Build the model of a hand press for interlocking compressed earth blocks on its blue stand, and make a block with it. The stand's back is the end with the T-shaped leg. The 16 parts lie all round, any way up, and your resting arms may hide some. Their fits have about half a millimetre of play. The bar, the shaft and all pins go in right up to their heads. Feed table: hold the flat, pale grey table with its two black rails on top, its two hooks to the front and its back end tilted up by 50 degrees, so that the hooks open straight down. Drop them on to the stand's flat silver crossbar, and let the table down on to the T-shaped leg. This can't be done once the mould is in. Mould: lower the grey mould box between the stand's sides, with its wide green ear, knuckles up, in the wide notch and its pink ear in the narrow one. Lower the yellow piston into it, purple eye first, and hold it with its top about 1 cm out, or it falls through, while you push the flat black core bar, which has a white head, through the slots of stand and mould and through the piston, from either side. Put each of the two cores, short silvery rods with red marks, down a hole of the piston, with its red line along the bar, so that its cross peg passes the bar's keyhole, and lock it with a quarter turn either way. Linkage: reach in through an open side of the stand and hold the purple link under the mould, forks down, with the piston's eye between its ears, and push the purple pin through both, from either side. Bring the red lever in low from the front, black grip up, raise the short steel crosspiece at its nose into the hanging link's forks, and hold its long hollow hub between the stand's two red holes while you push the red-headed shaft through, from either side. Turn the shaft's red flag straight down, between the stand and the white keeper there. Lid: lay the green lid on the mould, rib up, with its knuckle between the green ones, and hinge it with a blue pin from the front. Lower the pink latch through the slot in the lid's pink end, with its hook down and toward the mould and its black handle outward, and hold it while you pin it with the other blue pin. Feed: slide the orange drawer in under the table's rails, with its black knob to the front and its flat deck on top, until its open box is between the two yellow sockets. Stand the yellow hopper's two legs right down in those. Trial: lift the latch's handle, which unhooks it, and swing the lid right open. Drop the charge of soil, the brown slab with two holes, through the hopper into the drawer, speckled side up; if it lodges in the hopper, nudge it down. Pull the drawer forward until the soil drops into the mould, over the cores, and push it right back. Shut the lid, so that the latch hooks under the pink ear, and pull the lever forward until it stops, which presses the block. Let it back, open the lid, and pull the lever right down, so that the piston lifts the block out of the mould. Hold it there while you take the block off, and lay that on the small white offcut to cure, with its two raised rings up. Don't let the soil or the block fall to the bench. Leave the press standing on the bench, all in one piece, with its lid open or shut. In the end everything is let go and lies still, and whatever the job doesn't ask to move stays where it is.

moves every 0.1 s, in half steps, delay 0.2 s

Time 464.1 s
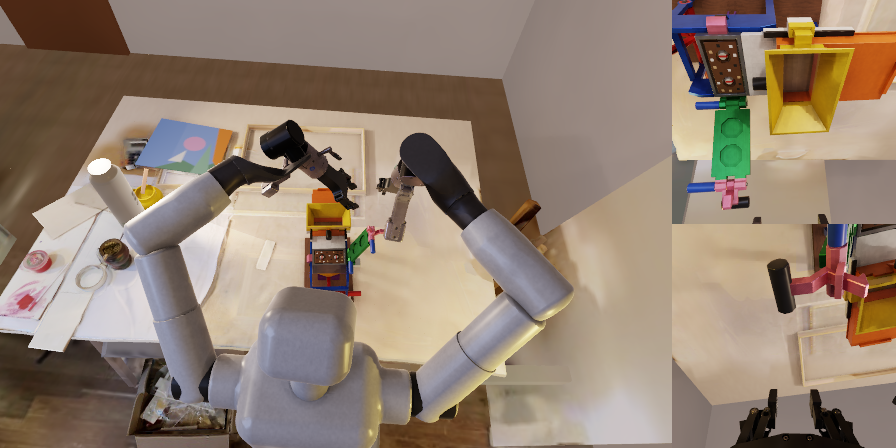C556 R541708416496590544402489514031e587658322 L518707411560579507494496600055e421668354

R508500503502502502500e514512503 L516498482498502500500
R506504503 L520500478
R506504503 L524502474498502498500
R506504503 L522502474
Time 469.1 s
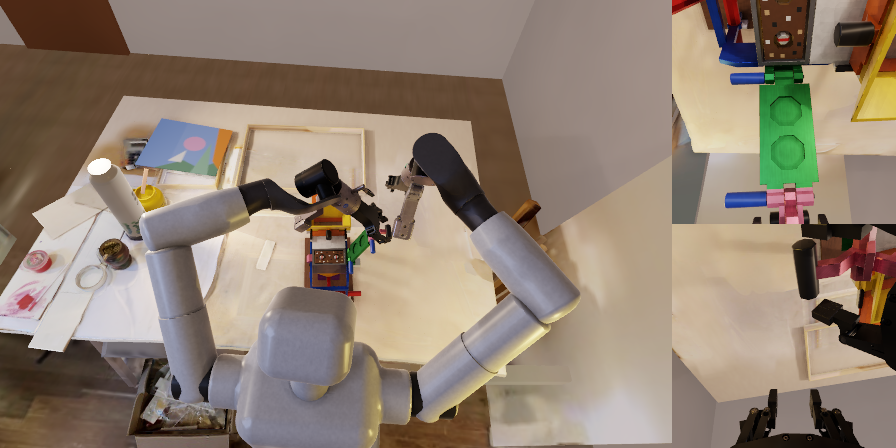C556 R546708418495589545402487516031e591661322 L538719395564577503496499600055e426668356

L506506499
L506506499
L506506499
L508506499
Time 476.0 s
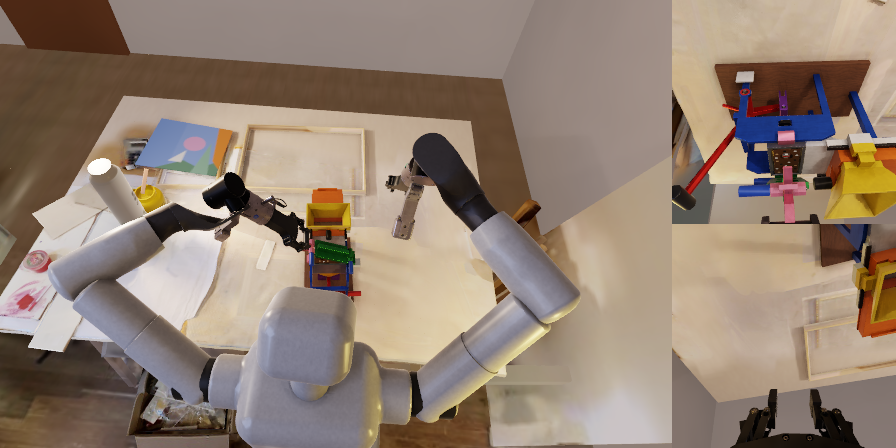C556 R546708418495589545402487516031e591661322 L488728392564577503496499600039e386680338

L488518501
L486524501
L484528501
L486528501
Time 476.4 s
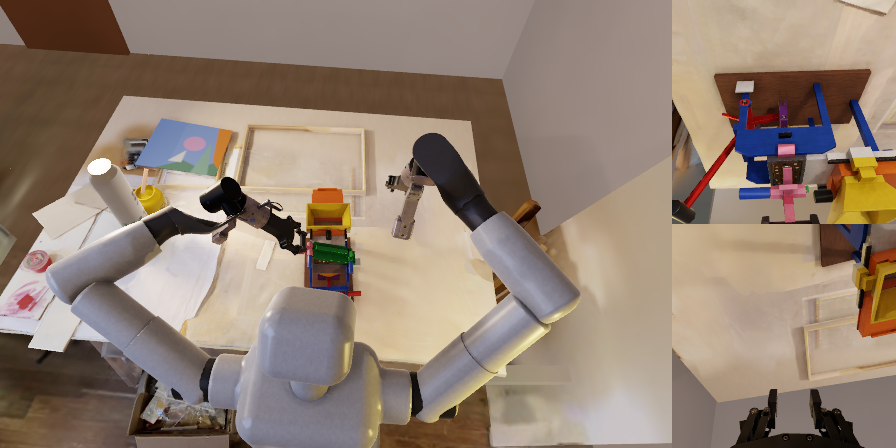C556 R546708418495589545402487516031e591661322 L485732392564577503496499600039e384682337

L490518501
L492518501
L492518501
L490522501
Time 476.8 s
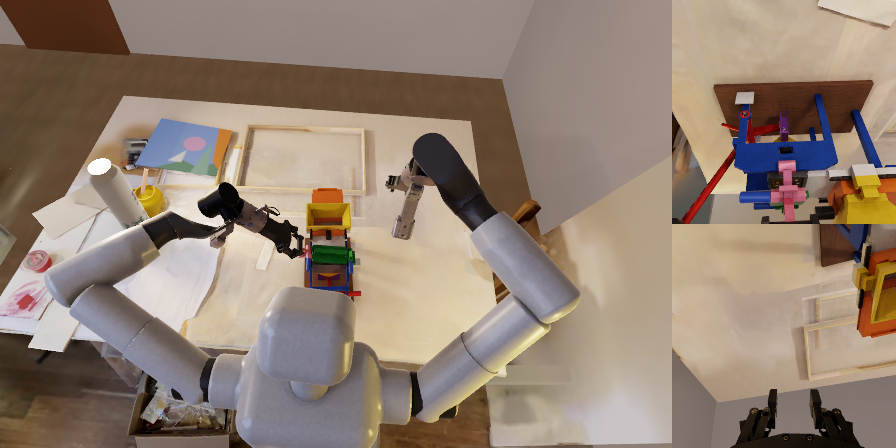C556 R546708418495589545402487516031e591661322 L483737392564577503496499600039e383684336

L492514501
L494514501
L494514503
L494516501
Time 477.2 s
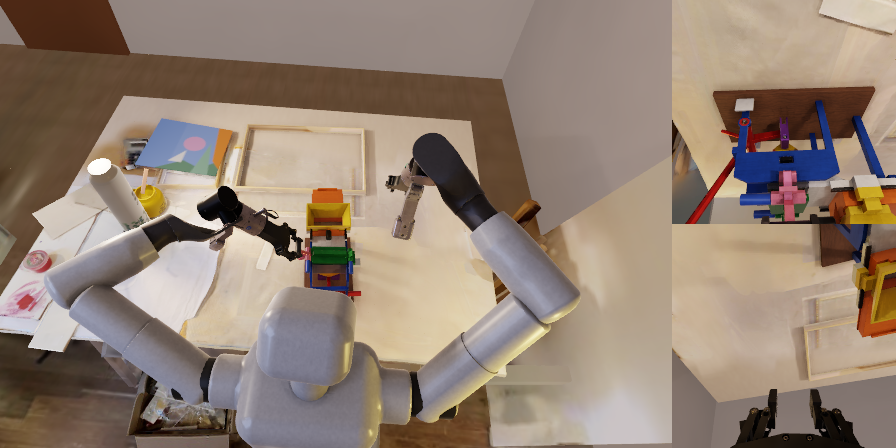C556 R546708418495589545402487516031e591661322 L482740392564577503496499600039e382685336

L494514501
L494512501
L492512503
L492512501
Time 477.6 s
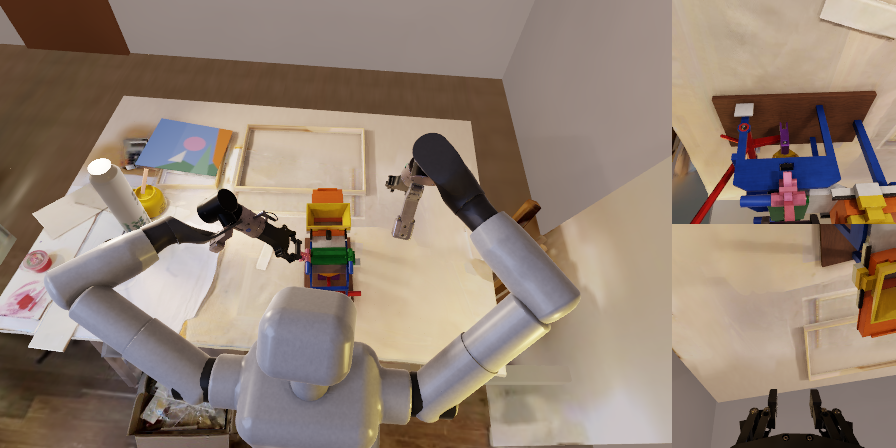C556 R546708418495589545402487516031e591661322 L482742392564577503496499600039e381686336

L492510501
L494510501
L494510501
L494512499
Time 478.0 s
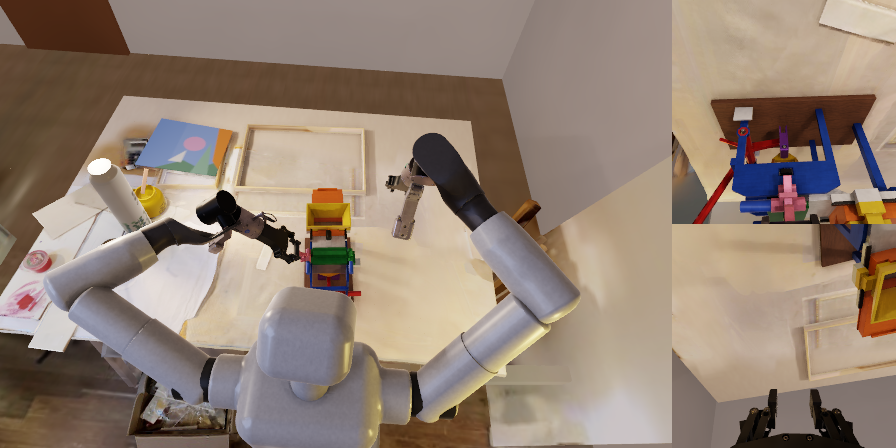C556 R546708418495589545402487516031e591661322 L481743392564577503496499600039e381687336

L494514499
L494514499
L496512500
L496512500
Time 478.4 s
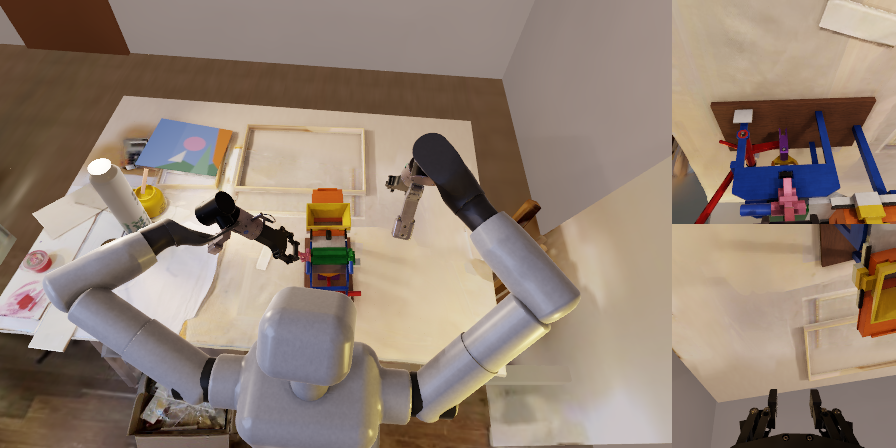C556 R546708418495589545402487516031e591661322 L480744393564576503496499600039e380687335

L496512498
L496514498
L496512498
L496512498
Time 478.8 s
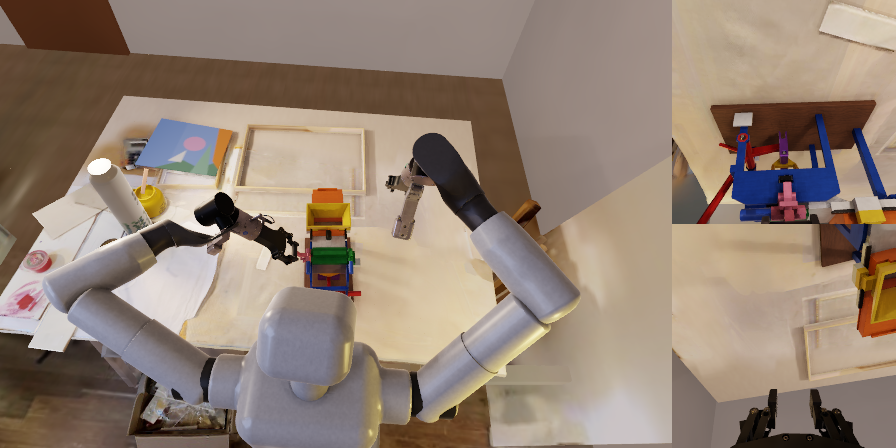C556 R546708418495589545402487516031e591661322 L479745393564577503496499600039e380688335

L498508500
L500506500
hold
hold
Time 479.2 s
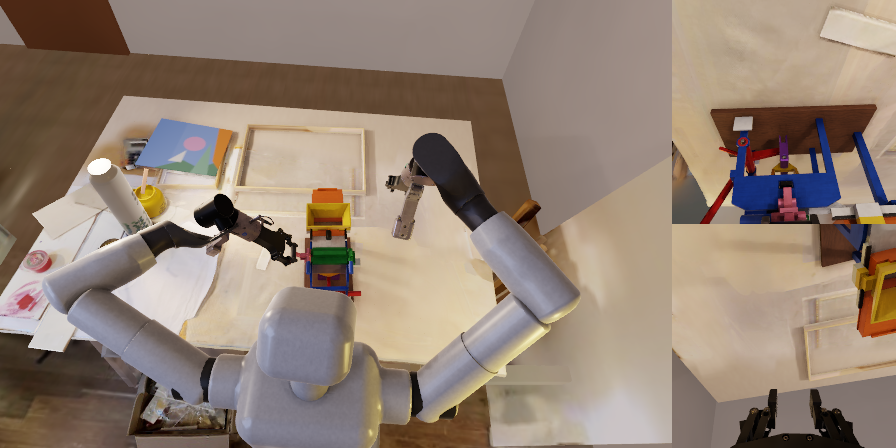C556 R546708418495589545402487516031e591661322 L478746393564577503496499600039e380688335

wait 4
L500502500500502500518
L500502500500502500518
L500504500500500500514
L498504502
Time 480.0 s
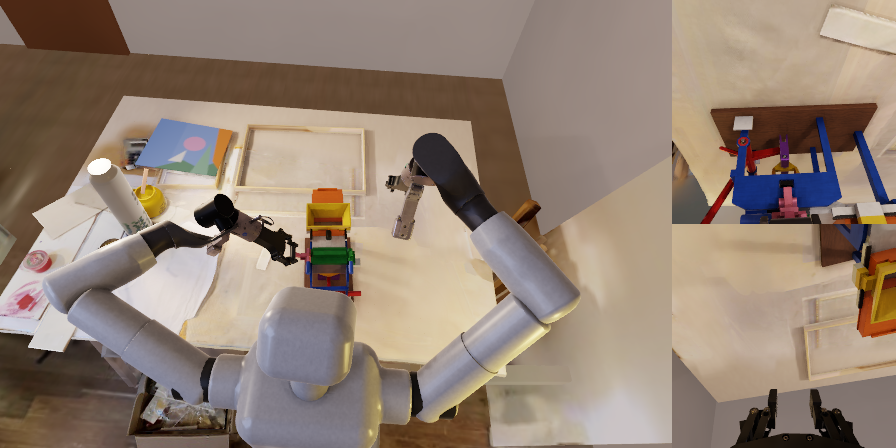C556 R546708418495589545402487516031e591661322 L479746392564577503497499600048e380688335

hold
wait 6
R497516490494498505500e508508501
R489560467478494518500e527530512
R478610434457490534500e550558524
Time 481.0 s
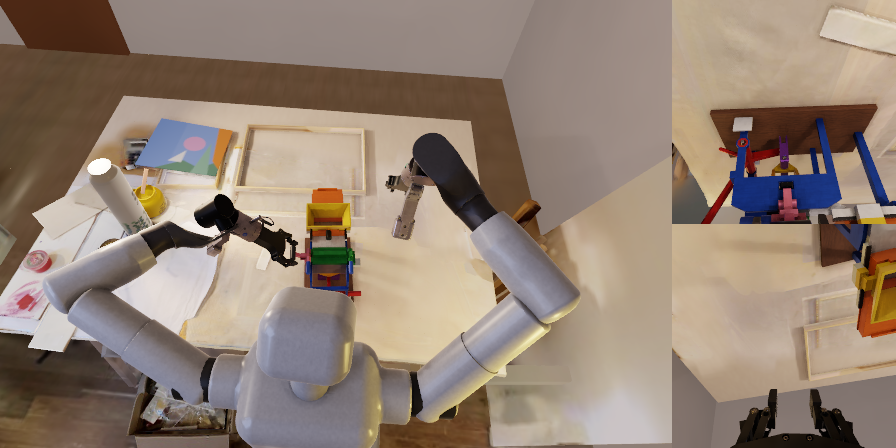C556 R546708418495589545402486516031e592662322 L479747393564577503496499600056e380688335

R471636404440486548500e565584526
R465632385435484556500e572600520
R469606382439486560500e569606506
R476576392449490557500e562598492
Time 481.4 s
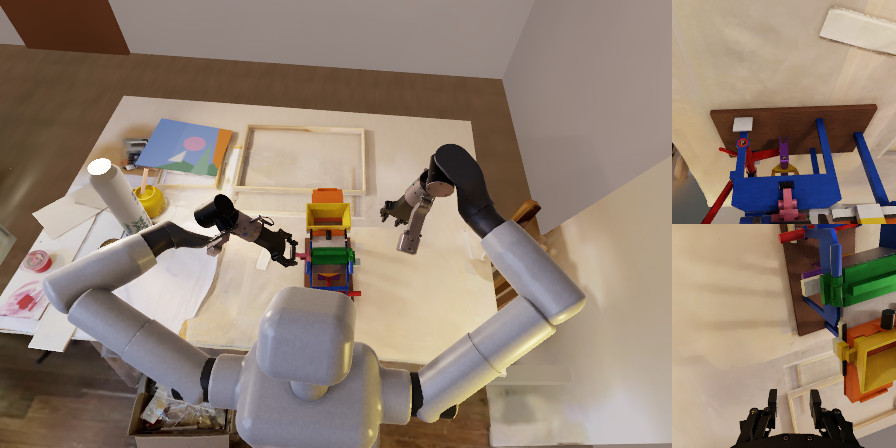C556 R541728403467594514407466516031e601673325 L479747393564577503496499600056e380688335

R486546415460494546500e547578484
R493524446476496528500e527550487
R498510478491500511500e511522493
R497502494
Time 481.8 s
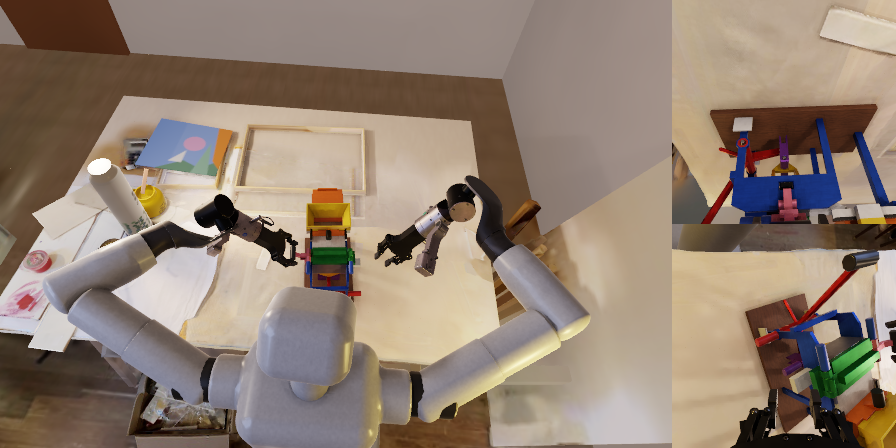C556 R536741383437576483423442525031e611689324 L479747393564577503496499600056e380688335

hold
hold
hold
R489506489495498507500e502508502
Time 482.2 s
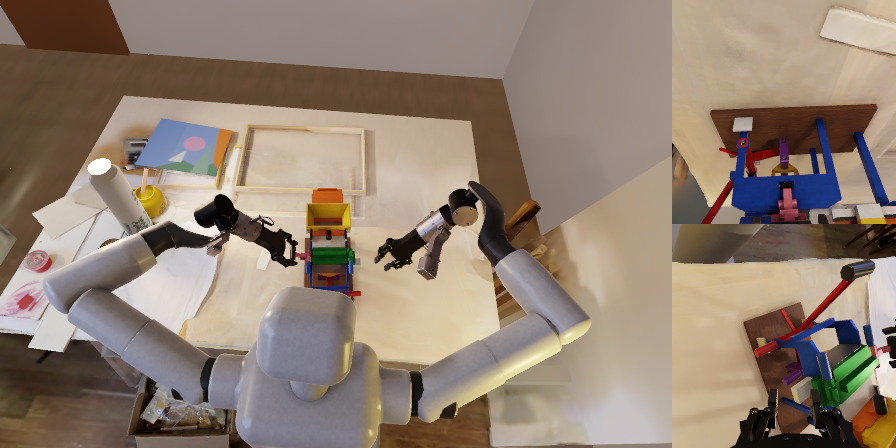C556 R536742382435573481425440527031e613692324 L479747393564577503496499600056e380688335

R463520467482498522500e506524503
R436532438466500541500e512544503
R420532415451506557500e518562496
R419522407440512566500e519572490
R428504414432518568500e518574482
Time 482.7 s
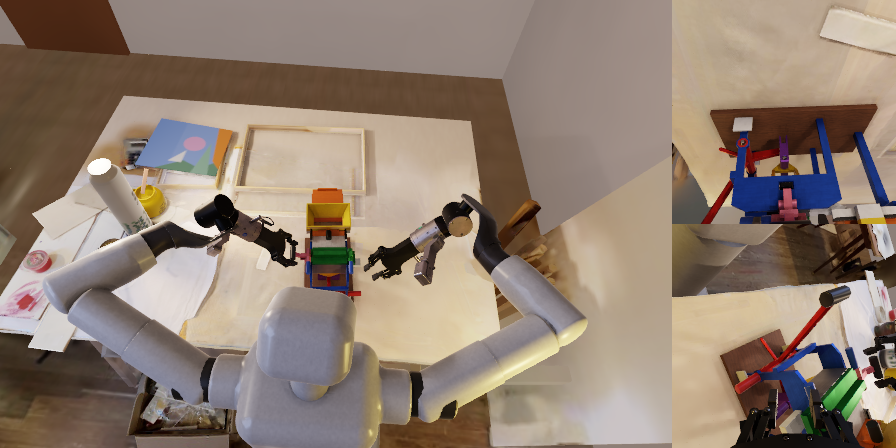C556 R526745374421554471439430537031e614698324 L479747393564577503496499600056e380688335

R446490433432524564500e516570476
R468484457437526554500e516558472
R486486475448522543500e510544475
R495494488468514525500e507528483
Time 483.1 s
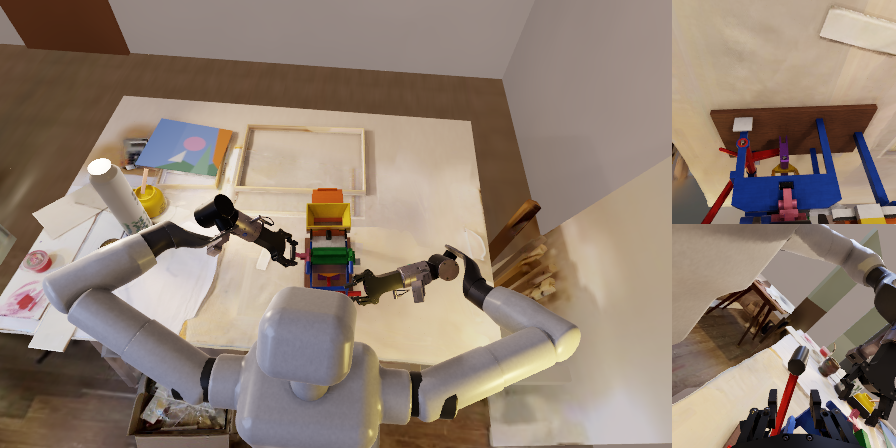C556 R513743360404498473481436574031e618711321 L479747393564577503496499600056e380688335

R499500494487506509500e503512492
hold
hold
hold
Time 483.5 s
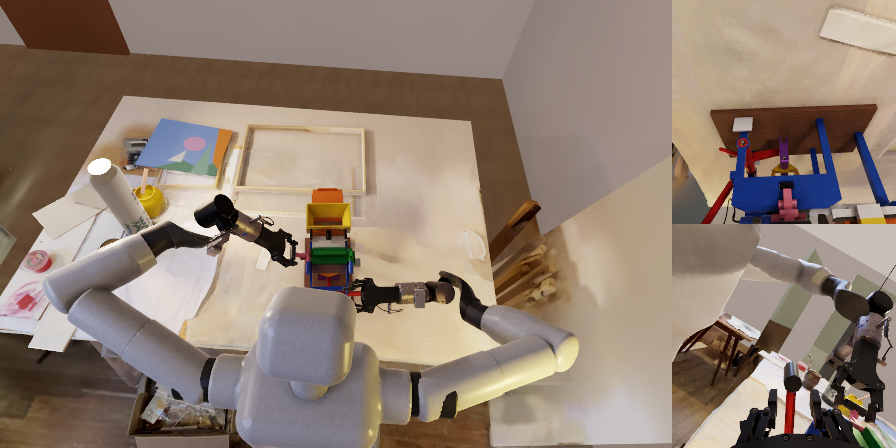C556 R512742358404479483496449586031e619716318 L479747393564577503496499600056e380688335

hold
R494498499
R488498497
R478496496
R471494495
R481494494e500518498
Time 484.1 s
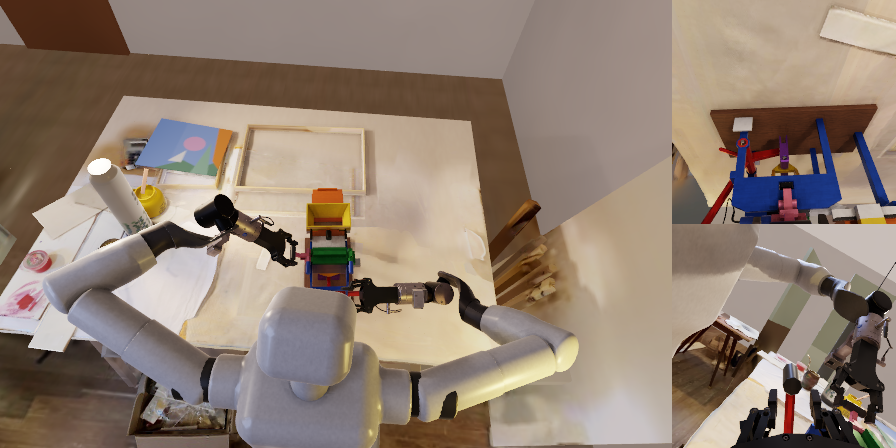C556 R510741358404478484497450586031e619716318 L479747393564577503496499600056e380688335

R483496493e501520494
R482496498
R480496496
R486496495
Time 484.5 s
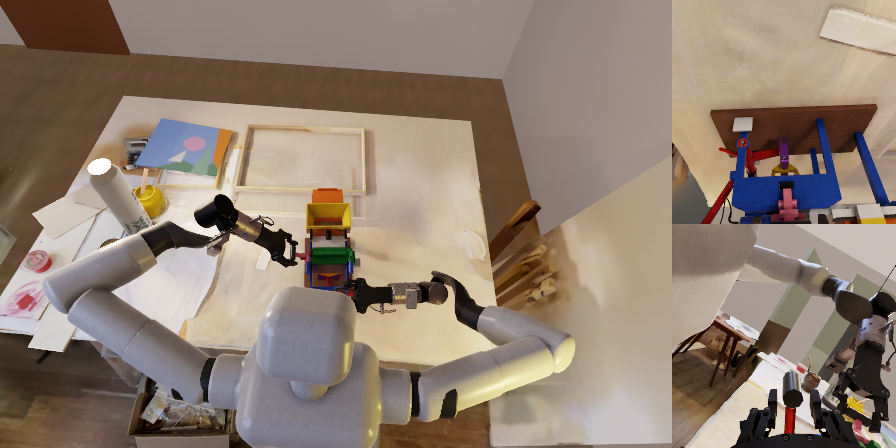C556 R506740357404479484497450586031e619718318 L479747393564577503496499600056e380688335

R488498495
R486498497
R486498497
R490498497e500516496
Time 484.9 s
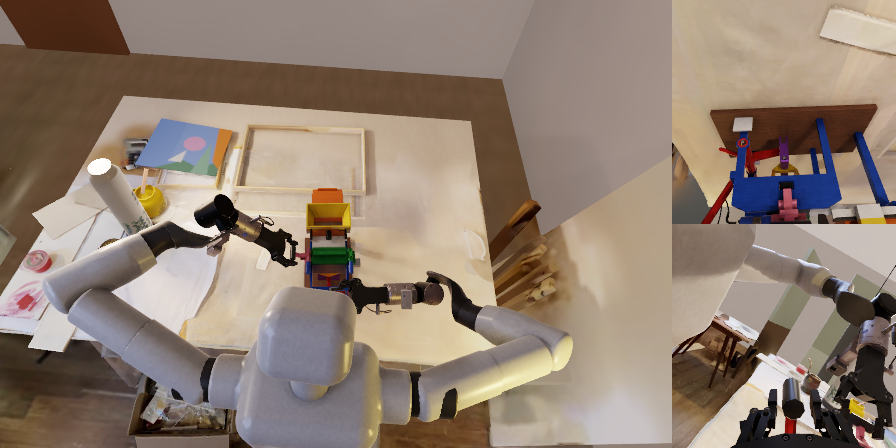C556 R503740356404478484497450586031e618719319 L479747393564577503496499600056e380688335

R492498497e501518494
R494498499
R496500498
hold
